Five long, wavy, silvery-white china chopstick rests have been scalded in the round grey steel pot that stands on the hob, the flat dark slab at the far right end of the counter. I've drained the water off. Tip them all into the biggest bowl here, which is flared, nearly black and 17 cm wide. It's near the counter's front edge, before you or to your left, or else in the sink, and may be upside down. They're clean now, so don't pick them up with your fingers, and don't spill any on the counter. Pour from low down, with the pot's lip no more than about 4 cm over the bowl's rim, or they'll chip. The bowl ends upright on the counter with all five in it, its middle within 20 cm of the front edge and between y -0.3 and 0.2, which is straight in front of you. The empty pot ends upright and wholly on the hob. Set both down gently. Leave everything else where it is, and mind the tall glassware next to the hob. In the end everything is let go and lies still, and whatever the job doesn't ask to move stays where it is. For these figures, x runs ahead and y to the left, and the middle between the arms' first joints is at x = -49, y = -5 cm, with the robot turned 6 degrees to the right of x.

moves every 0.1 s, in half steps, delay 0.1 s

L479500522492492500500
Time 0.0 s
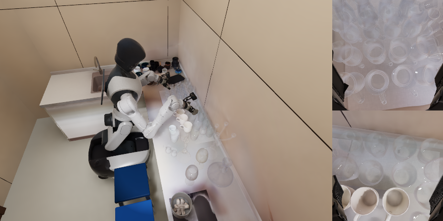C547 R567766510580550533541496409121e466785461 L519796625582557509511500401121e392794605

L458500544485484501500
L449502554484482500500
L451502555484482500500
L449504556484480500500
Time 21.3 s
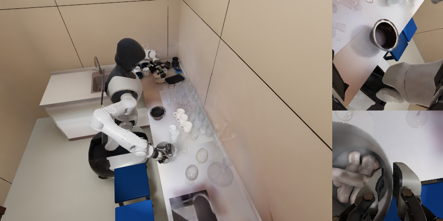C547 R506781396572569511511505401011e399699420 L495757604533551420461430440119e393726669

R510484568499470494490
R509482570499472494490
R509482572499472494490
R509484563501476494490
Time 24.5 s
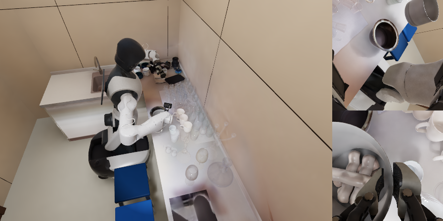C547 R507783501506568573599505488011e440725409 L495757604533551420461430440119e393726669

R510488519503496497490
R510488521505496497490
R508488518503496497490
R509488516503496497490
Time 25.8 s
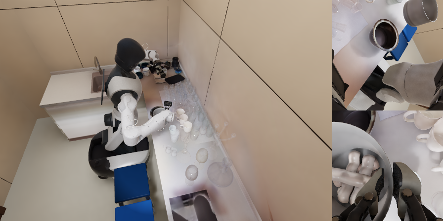C547 R508782506503567574600504493011e445729410 L495757604533551420461430440119e393726669

hold
hold
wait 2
R498496528500490492490
R495490558502480482490
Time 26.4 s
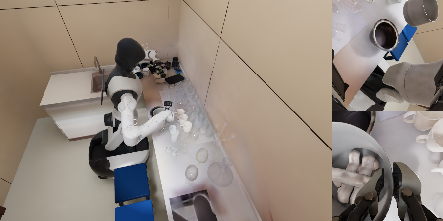C547 R508782507503567574600502494011e446729410 L495757604533551420461430440119e393726669

R491488561503480484490
R491486561503480484490
R493486568500478480490
R489484576502476480490
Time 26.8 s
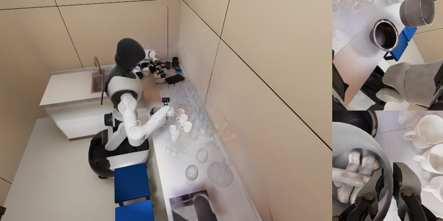C547 R507780518501567575599490508011e453735412 L495757604533551420461430440119e393726669

R489484577504474480490
R489484576503474478490
R491484576503474478490
R489484576502474480490
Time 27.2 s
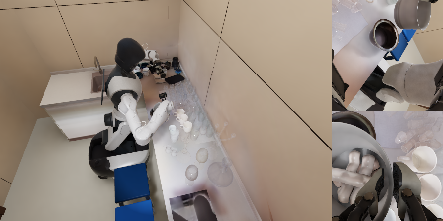C547 R505777532498566575594475525011e463742419 L495757604533551420461430440119e393726669

R489484576502476480490
R489484576502476480490
R489484576502476480490
R489486576505474477490
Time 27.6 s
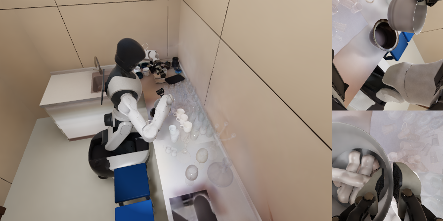C547 R503774547495566575583461540011e473748428 L495757604533551420461430440119e393726669

R488486575506470475490
R482488562508472475490
R483488549512474474490
R482494533514474474490
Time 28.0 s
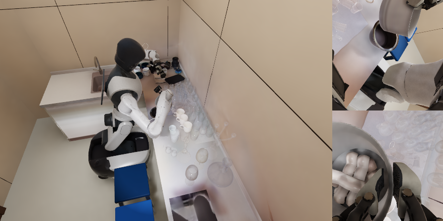C547 R500772559492564577565445552011e480752437 L495757604533551420461430440119e393726669

R480496524515476477490e497498495
R481498520515476477490e498486489
R484498515514476472490
R486498515514478474490
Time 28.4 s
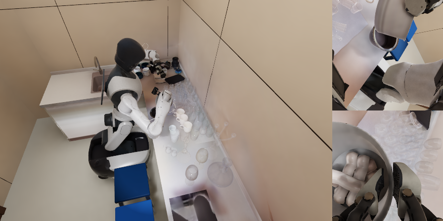C547 R496771564489557582542428556011e480753438 L495757604533551420461430440119e393726669

R482498517513476476490
R480502514516476475490e499480487
R481504510520478476490e498478483
R480512500519478478490
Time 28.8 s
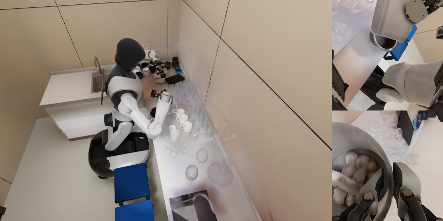C547 R492770567483549586518416551011e479753436 L495757604533551420461430440119e393726669

R476514499521478480490
R472520496521478480490
R471520494521478480490
R473518492520480484490
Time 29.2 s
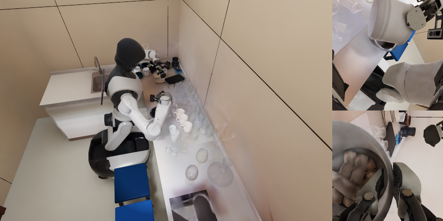C547 R486773566475538589496408538011e476752433 L495757604533551420461430440119e393726669

R474516490521482486490
R476514487521484486490
R477512485519486488490
R479508483517486489490
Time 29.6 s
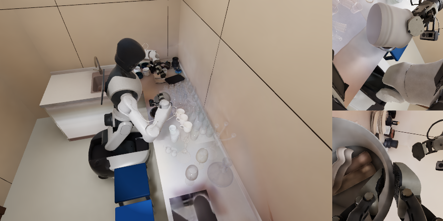C547 R481776563467528590481404522011e474754431 L495757604533551420461430440119e393726669

R480508481516488491490
R482506480518490492490
R480506477520492492490
R483504476521494490490
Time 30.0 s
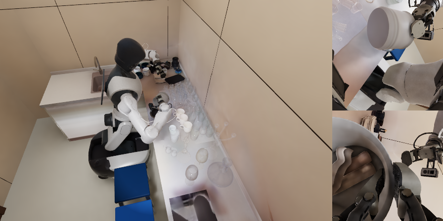C547 R477777558461518590473404507011e471755429 L495757604533551420461430440119e393726669

R485506474521496490490
R485504474520498492490
R485504474520498492490
R485504474522498493490
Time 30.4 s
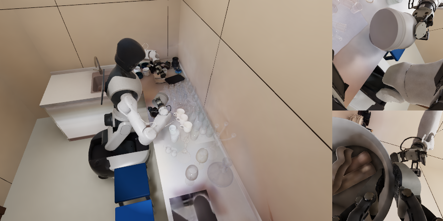C547 R474778553459508591465407492011e467755426 L495757604533551420461430440119e393726669

R487506475522498493490
R487508475522498493490
R487506475522498493490
R491506486513500497490
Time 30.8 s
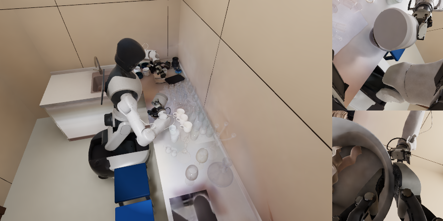C547 R472779547457496590459412476011e465757425 L495757604533551420461430440119e393726669

R492504488511500496490
R489502485515498495490
R491506486513498497490
R493504492509498498490e487518503
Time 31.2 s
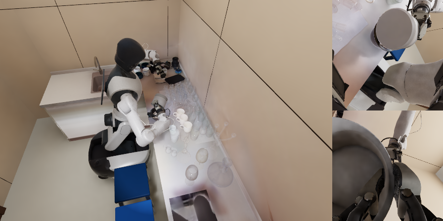C547 R471780544456489589457416468011e463758425 L495757604533551420461430440119e393726669

R493502494509500498490e485520503
R492500492511500498490
R490502490511498496490
R492502488513498497490
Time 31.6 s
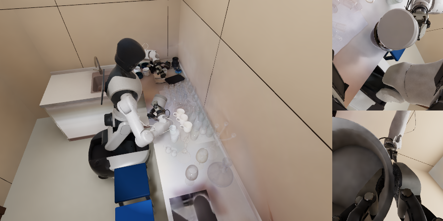C547 R470781542455485588455419463011e461761425 L495757604533551420461430440119e393726669

R495500493509500498490
R496500499e487516501
R496496501e487514501
R495494503
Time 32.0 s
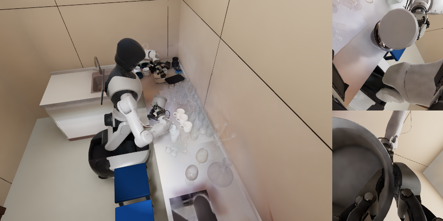C547 R470782541454483587453421460011e460763426 L495757604533551420461430440119e393726669

R493496503
R496496501
R496498501
R498498502
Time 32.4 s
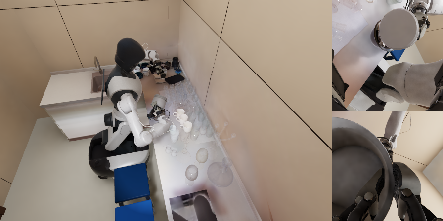C547 R469782541455482587454421460011e459763426 L495757604533551420461430440119e393726669

hold
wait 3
R509484498489500512490
R517468496476500523490
R521460490472500525490
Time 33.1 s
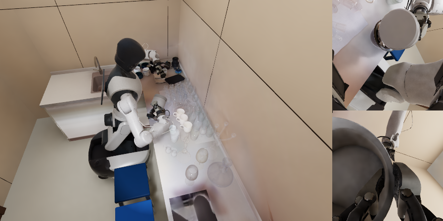C547 R470779541456483588460416464011e459761424 L495757604533551420461430440119e393726669

R521460490472500525490
R521462490472502525490
R523462491472502525490
R523464487474502525490
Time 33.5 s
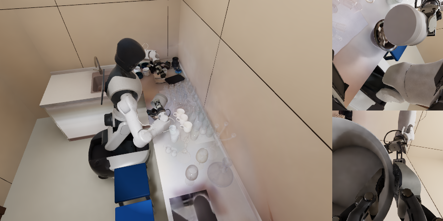C547 R474770540459493591479404483011e459752420 L495757604533551420461430440119e393726669

R522466484476504525490
R522474476476508525490
R521482470476510525490
R521494460478514526490
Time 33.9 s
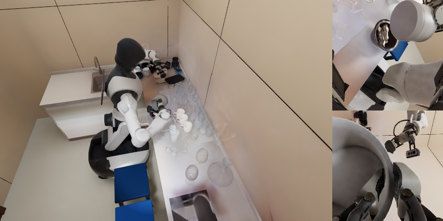C547 R479763537463501593499400501011e456744416 L495757604533551420461430440119e393726669

R521500453482516527490
R521508449480520526490
R520510447480520526490
R518512445481520529490
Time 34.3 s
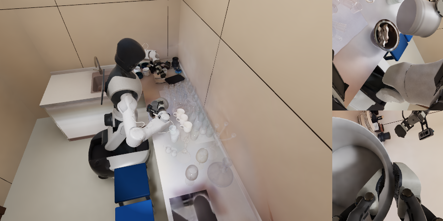C547 R483762529474507596520403513011e449734411 L495757604533551420461430440119e393726669

R519512443481522529490
R517514442479522528490
R517512442479520528490
R518512445481520531490
